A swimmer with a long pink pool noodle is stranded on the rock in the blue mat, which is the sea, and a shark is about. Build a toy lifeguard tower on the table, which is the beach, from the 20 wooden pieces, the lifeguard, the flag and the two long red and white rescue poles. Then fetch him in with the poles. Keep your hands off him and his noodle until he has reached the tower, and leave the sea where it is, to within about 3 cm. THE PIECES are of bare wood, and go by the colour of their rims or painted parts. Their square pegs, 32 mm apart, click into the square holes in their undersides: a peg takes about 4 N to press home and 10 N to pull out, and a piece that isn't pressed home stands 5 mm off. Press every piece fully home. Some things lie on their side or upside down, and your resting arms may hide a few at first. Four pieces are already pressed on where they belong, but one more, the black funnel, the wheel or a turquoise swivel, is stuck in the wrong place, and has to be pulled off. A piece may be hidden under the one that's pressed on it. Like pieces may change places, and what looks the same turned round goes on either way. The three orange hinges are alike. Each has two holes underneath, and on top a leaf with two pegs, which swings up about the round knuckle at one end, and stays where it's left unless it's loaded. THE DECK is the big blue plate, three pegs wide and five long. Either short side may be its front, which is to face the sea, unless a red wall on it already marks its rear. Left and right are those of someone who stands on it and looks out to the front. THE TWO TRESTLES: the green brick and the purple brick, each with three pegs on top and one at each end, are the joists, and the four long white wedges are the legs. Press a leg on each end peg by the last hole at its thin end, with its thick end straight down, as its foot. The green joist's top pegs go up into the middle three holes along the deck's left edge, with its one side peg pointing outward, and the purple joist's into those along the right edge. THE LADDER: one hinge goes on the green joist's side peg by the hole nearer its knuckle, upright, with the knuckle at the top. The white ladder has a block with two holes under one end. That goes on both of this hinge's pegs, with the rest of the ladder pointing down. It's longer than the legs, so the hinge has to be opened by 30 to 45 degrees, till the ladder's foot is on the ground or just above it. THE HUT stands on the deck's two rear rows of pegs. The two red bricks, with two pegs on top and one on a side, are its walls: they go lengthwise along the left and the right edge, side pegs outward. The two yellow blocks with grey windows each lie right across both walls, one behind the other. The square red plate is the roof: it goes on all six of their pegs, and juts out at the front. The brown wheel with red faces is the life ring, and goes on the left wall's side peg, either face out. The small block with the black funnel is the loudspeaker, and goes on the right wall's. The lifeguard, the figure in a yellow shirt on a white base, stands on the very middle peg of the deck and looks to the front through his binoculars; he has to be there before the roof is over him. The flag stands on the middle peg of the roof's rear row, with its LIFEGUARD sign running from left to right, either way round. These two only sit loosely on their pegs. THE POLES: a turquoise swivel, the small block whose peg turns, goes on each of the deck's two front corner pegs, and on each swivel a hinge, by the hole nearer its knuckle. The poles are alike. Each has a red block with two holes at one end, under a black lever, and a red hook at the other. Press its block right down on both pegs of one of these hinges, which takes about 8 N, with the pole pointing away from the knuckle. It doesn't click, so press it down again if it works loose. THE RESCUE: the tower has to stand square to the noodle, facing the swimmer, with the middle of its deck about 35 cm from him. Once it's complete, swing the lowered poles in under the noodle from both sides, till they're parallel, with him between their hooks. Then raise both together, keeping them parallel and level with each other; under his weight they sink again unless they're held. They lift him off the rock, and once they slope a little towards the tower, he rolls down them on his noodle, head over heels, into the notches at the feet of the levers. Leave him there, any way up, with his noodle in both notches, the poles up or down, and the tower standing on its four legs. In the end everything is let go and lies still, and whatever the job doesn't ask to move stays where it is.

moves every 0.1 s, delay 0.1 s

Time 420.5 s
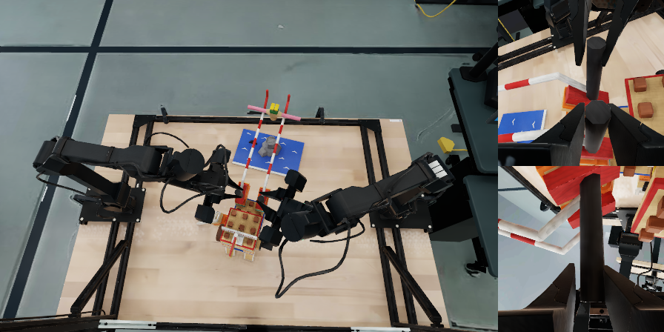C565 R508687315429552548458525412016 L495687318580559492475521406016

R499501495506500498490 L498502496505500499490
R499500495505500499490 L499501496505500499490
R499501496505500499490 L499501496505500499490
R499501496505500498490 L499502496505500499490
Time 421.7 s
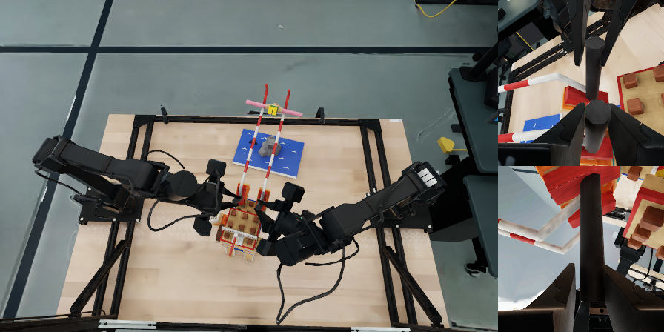C565 R507688310431545557460542419017 L494688313583556502476540412016

hold
hold
hold
hold
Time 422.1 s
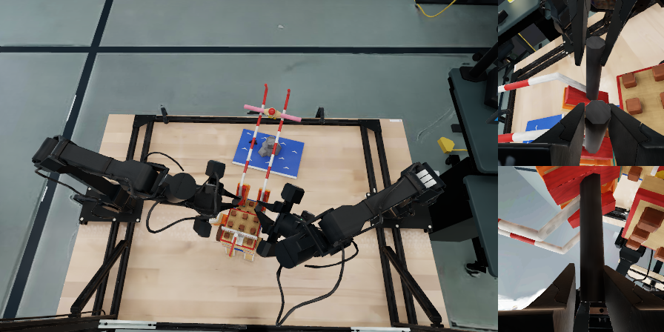C565 R507689310432545558461544419016 L493688313583555503476541412016

hold
hold
hold
hold
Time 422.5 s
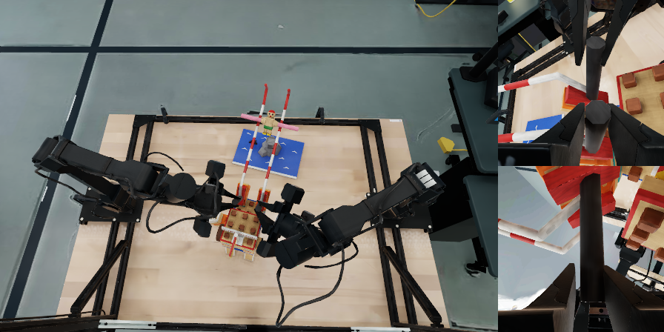C565 R507689310432545558461544419016 L493688313583555503476541412016

hold
hold
hold
hold
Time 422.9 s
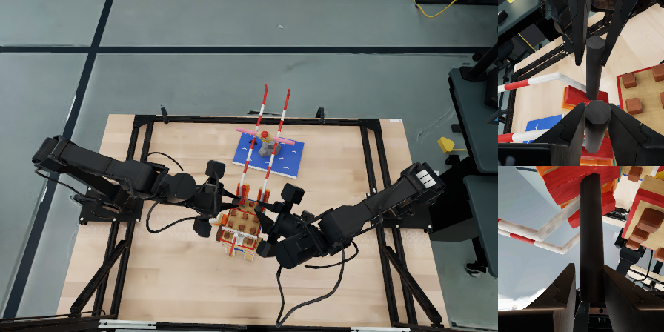C565 R507689310432545558461544419016 L493688313583555503476541412016

hold
hold
hold
hold
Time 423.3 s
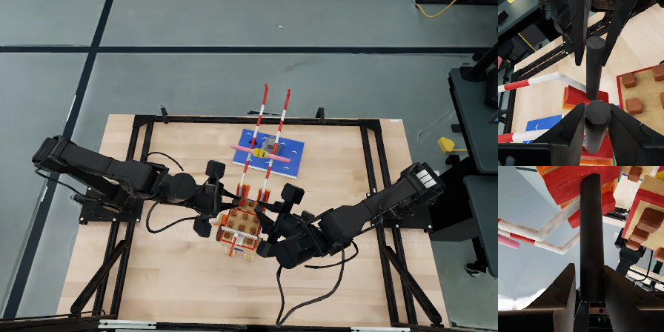C565 R507689310432545558461544419016 L493688313583555503476541412016

hold
hold
hold
hold
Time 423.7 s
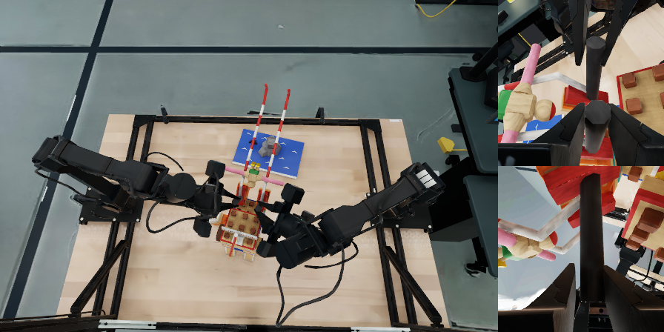C565 R507689310432545558461544419016 L493688313583555503476541412016

hold
hold
hold
hold
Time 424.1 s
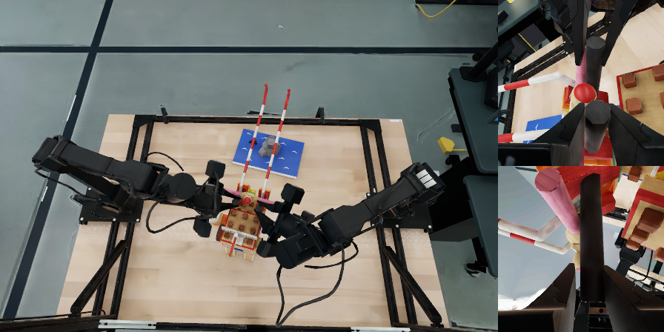C565 R507689310432545558461544419016 L493688312583555503476541412016

hold
hold
R500501500500501500525 L500500500500500500525
R500501500500500500525 L500500500500500500525
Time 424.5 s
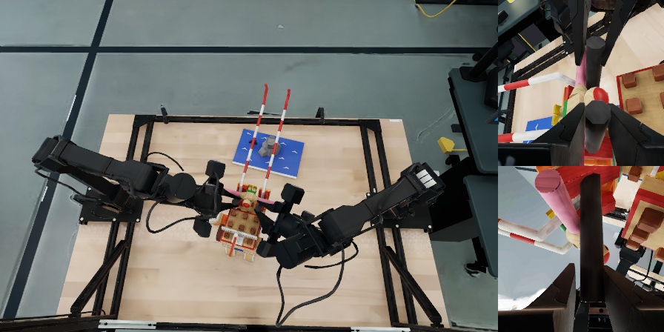C565 R507689310432544558461544420018 L493688312583555503476541412017

R500500500500500500520 L500500500500500500520
hold
hold
hold
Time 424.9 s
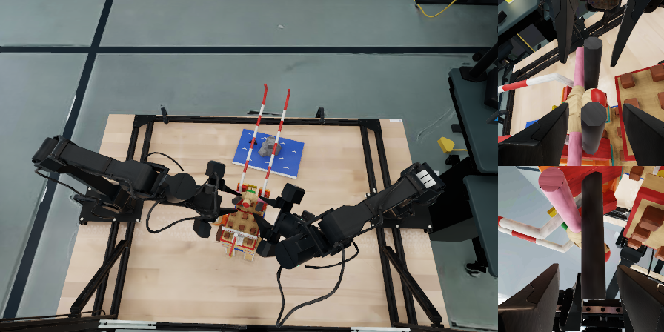C565 R507688310432544558460545420040 L493688312583555503475541412039

hold
R504498496 L495497499
R508495493 L490495500
R507496493 L491495500
R506496495 L492495500
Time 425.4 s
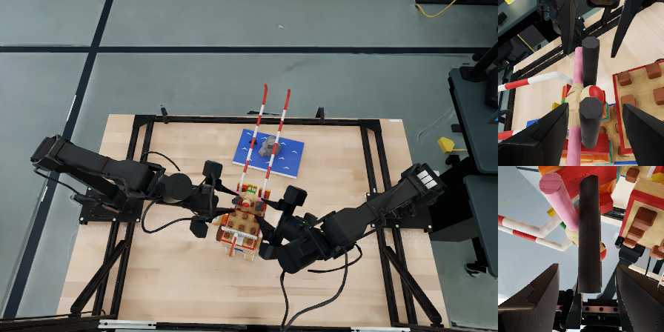C565 R508688308432544558461545420040 L491687312583555502475542413039

R507495495 L491495499
R508494494 L491494499
R507495495 L492494500
R505496496 L493495500
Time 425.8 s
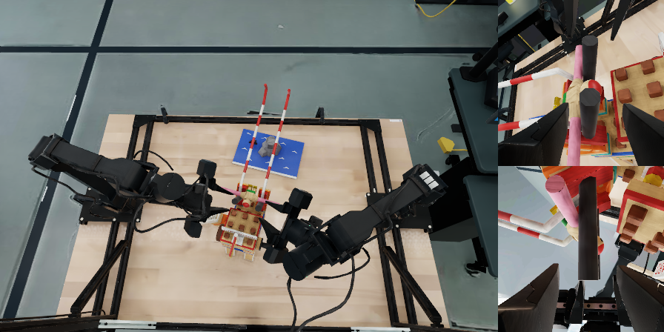C565 R511686306432544558461545420040 L488686312583555503475542413039

R505496496 L493496500
R504497496 L495496500
R504497497 L496496500
R504497498 L496497500
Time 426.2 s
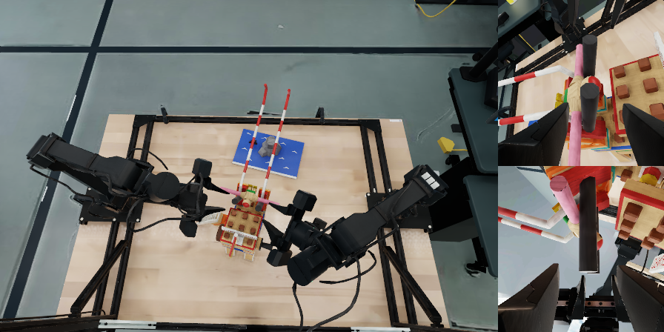C565 R513685304432544558460545420040 L485684312583555503475542413039

R503498497 L495497500
R503497497 L496497500
R503497497 L496497500
R504498497 L496497500
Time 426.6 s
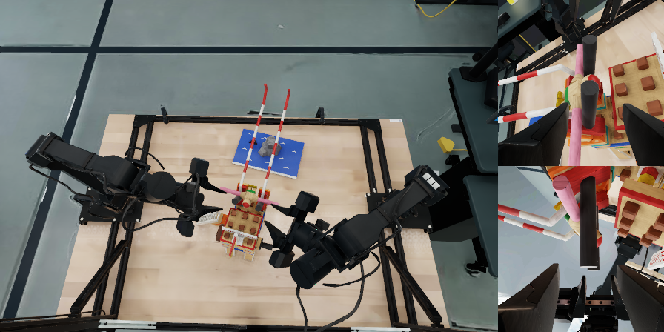C565 R514684303432544558460545420040 L484683311583555503475542413039

R504498497 L495496500
R503498497 L495497500
R503498497 L496497501
R503498497 L496497500
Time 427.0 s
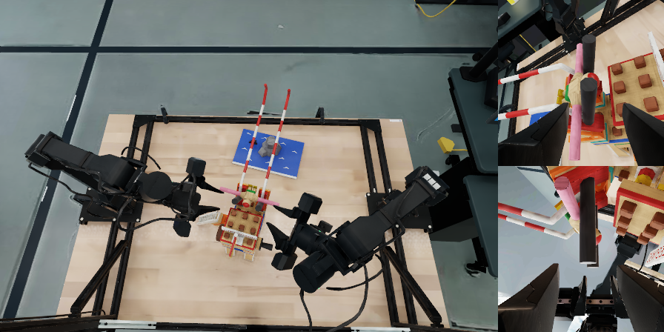C565 R516683302432544558460545420040 L482682311583555503475542413039

R503498497 L496496500
R503498498 L496496500
R502499499 L498498501
hold
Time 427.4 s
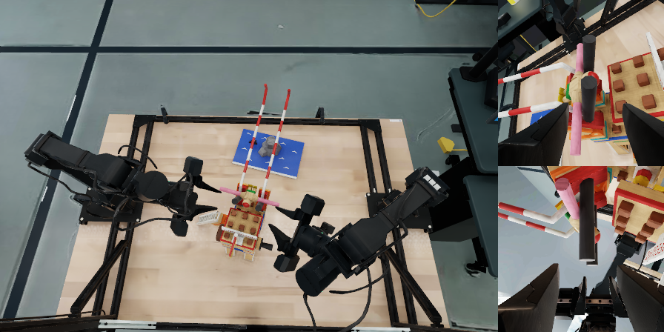C565 R517682301432544558460545420040 L481681311583555503475542413039

hold
hold
hold
hold
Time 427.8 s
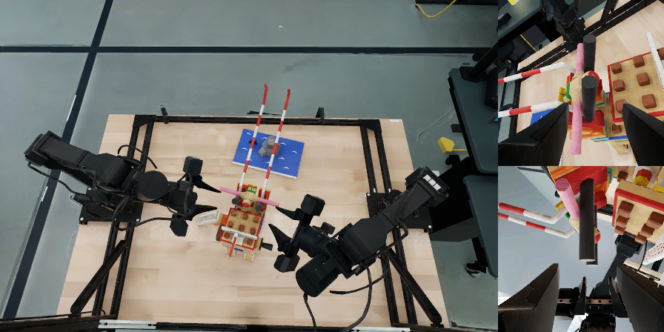C565 R517682301432544558460545420040 L481681311583555503475542413039

hold
hold
hold
hold
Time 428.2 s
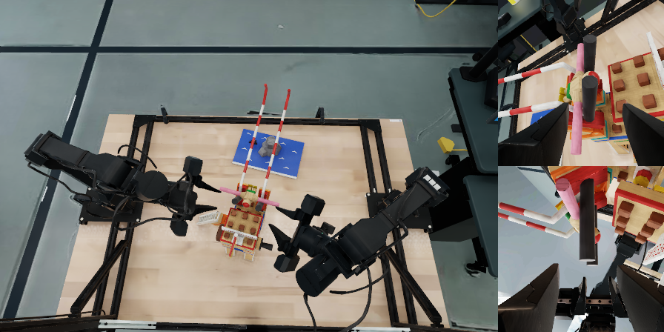C565 R517682301432544558460545420040 L481681311583555503475542413039

hold
hold
hold
hold
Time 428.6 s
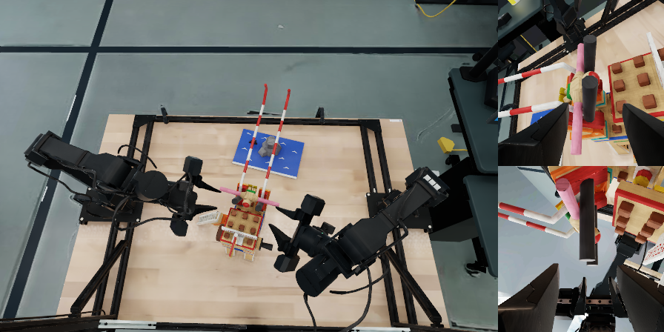C565 R517682301432544558460545420040 L481681311583555503475542413039

done
